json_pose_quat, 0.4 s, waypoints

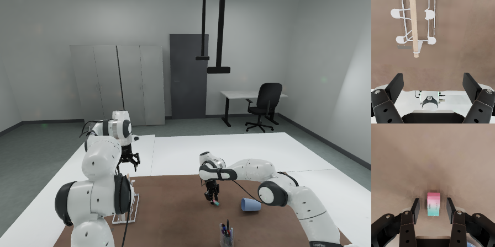R 602 -91 16, -20 -19 -96, 69 -72 0, 49. L 513 436 337, -15 -3 -99, 5 -100 3, 88. Camera -411 180 976, 93 -7 -36, -7 -100 0
{"right": {"position": [0.602, -0.091, 0.016], "rotation": [0.051, 0.918, 0.370, -0.132], "gripper": 0.049}, "left": {"position": [0.513, 0.436, 0.337], "rotation": [0.016, 0.997, 0.025, -0.076], "gripper": 0.088}}

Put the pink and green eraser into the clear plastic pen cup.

{"right": {"position": [0.605, -0.089, 0.013], "rotation": [0.050, 0.919, 0.371, -0.125]}}
